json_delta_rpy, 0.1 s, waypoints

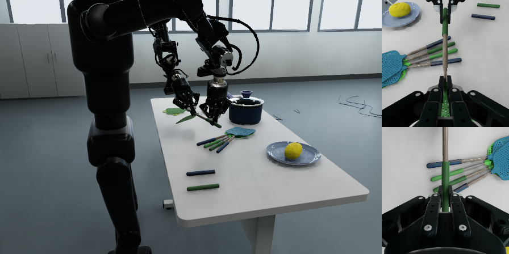R 376 -121 113, -1 25 -97, 95 31 7, 13. L 328 28 105, 27 -69 -67, -95 -31 -6, 8. Camera 69 -1220 509, 18 92 -35, 98 -19 0

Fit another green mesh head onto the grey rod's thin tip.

{"right": {"position": {"x": 0.0, "y": -0.3, "z": 0.1}, "rotation": {"roll": -0.3, "pitch": 0.2, "yaw": -0.6}, "grip": 0.00}, "left": {"position": {"x": 6.5, "y": -4.5, "z": 2.7}, "rotation": {"roll": -0.2, "pitch": -0.1, "yaw": -0.3}, "grip": 0.00}}
